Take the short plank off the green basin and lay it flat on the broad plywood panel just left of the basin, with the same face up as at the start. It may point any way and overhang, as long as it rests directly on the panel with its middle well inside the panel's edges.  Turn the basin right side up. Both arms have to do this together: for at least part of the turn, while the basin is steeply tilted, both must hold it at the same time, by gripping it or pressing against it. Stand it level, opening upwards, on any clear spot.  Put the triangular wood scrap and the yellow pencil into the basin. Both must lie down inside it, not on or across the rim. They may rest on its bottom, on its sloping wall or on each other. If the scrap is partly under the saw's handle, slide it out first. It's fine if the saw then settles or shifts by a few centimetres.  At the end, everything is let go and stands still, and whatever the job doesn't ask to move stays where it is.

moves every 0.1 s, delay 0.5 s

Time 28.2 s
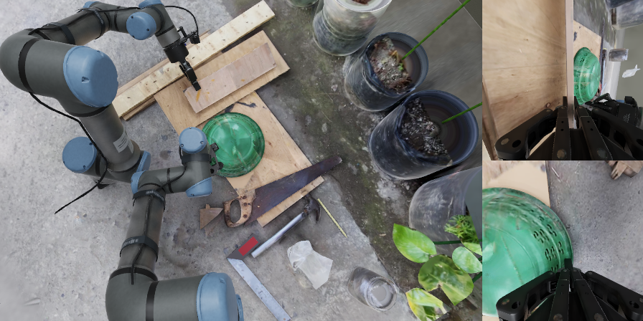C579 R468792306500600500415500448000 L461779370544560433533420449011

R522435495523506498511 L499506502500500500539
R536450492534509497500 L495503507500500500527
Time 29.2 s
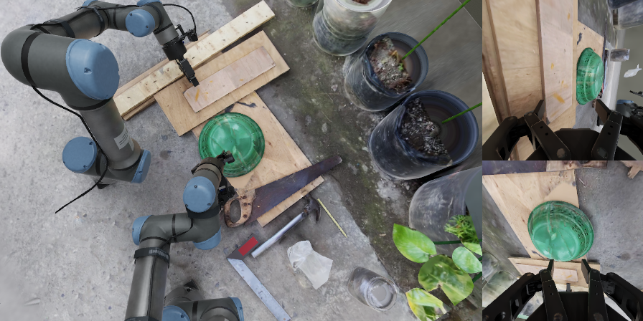C579 R487756302509581557409530472051 L459778374544560433533420449087

R519493495516504498500 L510500475502486503500
R528492493523506498500 L516500453503477505500
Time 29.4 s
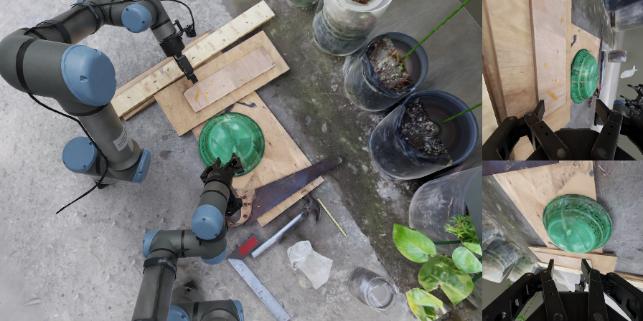C579 R497752300516560578408538490051 L460768370549562439540422453087

R531488493527507498500 L519500449503473506500
R532490492527507498500 L525500430503465508500
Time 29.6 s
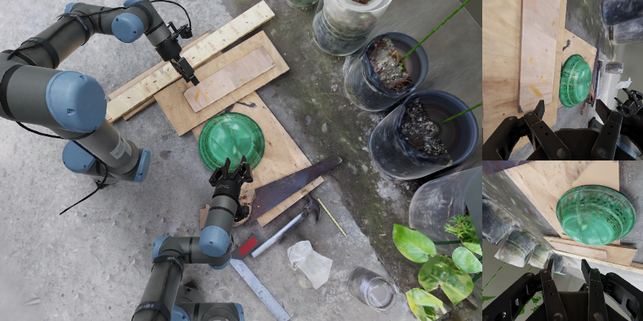C579 R502751299520549585408540498051 L462766363555564446548423457087

R517494496514504499500 L517499455502476505500
R511495497510502499500 L514501459502479505500
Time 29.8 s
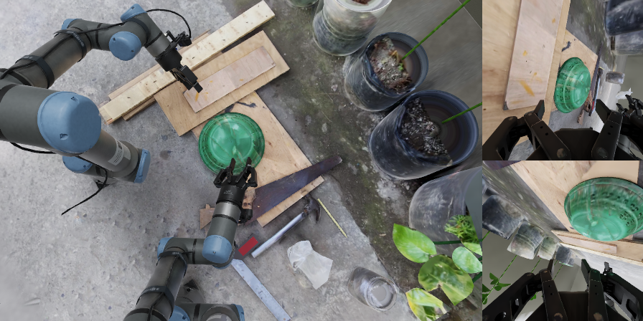C579 R507748298524535590409541508051 L465767356559567455556426463087

R507496499506501499500 L510501471501485503500
R505498499505501500500 L512503459502479503500
